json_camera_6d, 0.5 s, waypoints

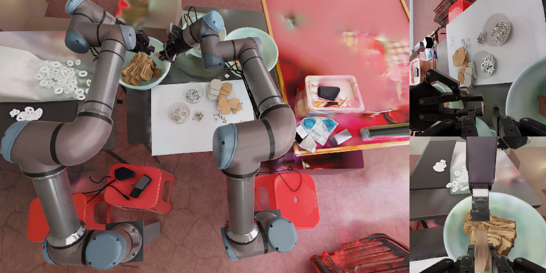R -187 -357 1032, -73 17 66, 6 -95 30, 20. L -235 -368 999, 68 26 68, -73 17 66, 25. Camera 1108, 4 -30 -95
{"right": {"position": [-0.187, -0.357, 1.032], "rotation": [-0.682, -0.260, -0.683, 0.059, -0.951, 0.303], "gripper": 0.020}, "left": {"position": [-0.235, -0.368, 0.999], "rotation": [-0.058, 0.951, -0.303, -0.730, 0.167, 0.663], "gripper": 0.025}}

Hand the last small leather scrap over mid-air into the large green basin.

{"right": {"position": [-0.185, -0.357, 1.032], "rotation": [-0.683, -0.261, -0.683, 0.059, -0.951, 0.304], "gripper": 0.010}, "left": {"position": [-0.219, -0.363, 1.015], "rotation": [-0.058, 0.951, -0.303, -0.729, 0.167, 0.664], "gripper": 0.025}}
